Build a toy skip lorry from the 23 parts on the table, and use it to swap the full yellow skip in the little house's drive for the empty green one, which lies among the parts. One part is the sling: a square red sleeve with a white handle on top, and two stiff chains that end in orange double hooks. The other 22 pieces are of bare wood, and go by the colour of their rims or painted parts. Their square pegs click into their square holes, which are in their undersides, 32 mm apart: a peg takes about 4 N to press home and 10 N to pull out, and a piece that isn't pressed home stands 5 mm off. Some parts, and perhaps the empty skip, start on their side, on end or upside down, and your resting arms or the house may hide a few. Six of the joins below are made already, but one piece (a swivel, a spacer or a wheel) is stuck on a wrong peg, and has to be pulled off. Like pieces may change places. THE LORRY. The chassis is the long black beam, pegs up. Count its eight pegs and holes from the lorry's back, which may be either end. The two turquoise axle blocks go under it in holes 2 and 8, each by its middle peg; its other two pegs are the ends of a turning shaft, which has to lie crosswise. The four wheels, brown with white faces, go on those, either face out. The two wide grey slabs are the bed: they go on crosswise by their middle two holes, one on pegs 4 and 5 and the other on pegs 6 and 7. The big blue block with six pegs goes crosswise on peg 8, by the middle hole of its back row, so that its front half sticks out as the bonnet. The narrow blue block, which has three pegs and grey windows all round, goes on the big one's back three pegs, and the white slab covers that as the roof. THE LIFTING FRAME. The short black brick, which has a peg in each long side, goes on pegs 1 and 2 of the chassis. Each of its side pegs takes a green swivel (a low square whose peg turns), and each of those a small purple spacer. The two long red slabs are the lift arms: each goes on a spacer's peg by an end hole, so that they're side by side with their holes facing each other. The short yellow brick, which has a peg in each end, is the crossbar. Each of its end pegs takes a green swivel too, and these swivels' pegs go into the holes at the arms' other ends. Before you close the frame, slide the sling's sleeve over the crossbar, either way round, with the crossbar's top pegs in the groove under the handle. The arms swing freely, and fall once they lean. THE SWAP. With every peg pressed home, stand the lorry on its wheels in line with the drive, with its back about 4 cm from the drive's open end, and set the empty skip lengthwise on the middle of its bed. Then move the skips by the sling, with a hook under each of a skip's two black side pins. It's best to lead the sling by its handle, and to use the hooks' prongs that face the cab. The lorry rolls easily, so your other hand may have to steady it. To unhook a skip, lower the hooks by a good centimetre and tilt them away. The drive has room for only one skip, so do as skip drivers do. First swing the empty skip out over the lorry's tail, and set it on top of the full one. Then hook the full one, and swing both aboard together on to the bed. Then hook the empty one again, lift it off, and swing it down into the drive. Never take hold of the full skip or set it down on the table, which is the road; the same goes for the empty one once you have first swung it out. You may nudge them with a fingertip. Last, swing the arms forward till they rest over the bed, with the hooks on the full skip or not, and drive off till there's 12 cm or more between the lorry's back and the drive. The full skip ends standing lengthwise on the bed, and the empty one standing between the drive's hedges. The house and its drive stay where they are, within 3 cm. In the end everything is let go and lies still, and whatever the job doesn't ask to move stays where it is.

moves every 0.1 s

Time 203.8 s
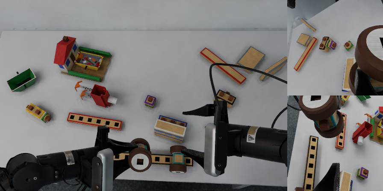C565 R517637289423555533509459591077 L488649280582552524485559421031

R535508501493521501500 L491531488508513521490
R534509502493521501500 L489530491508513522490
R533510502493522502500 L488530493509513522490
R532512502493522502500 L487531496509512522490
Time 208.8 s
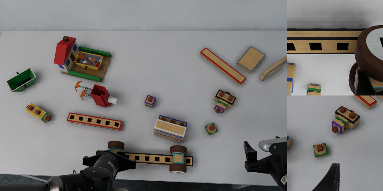C565 R569671292491563577599498512077 L468695291501588548400497508031

L502499500
L502499500
L502499500499500498490
L503499500499499498490
L502499500
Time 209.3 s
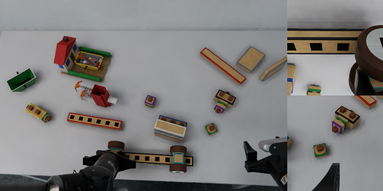C565 R569671292491563577599498512077 L468696291502588547400498507031

L502498500
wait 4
L500501500
L500503500
L500504500
L499504501
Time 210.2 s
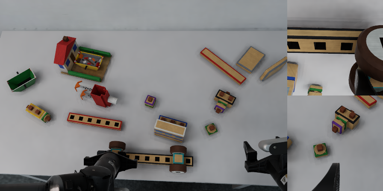C565 R569671292491563577599498512077 L469695290503588547400500506031

L498504501
L497504501
L496504500
L496504500
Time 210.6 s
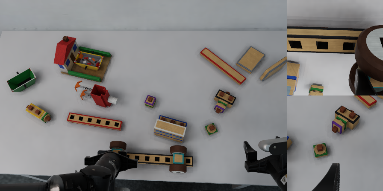C565 R569671292491563577599498512077 L470696291504588547400501506031

L496504500
L496504500
L497503500
L498502499
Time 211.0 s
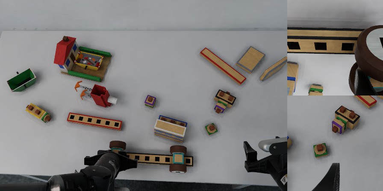C565 R569671292491563577599498512077 L469696291503588547400500507031

L498502499
L498502499
L498499499
L498497499
L498497499
L498498499
L497497499
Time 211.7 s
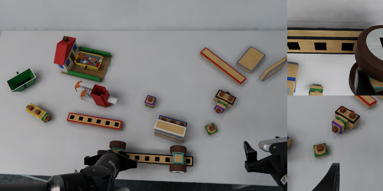C565 R569671292491563577599498512077 L469696291503588547400500507031

L495497499
L496498499
L498498500
L499498500
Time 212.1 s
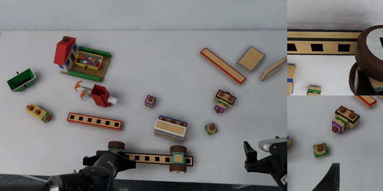C565 R569671292491563577599498512077 L468696290502588547400499507031

L499498500
L499498501
L500498501
L500498501
L501498500
L501498500
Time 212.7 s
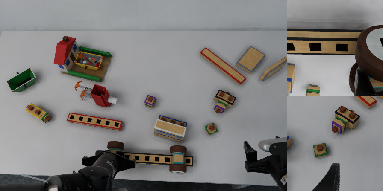C565 R569671292491563577599498512077 L468696290502588547400499507031

hold
hold
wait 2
L503499501500502499490
L504499501
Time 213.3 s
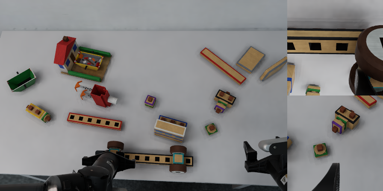C565 R569671292491563577599498512077 L468695291502588547400499507031

L504499501
L504499501
L504499501
L504499501
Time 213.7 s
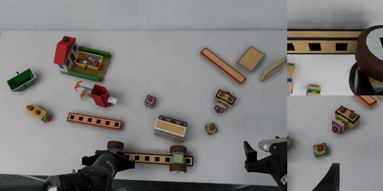C565 R569671292491563577599498512077 L468695291502588547400498508031

L504499501
L504499501
L504499500
L503499500
hold
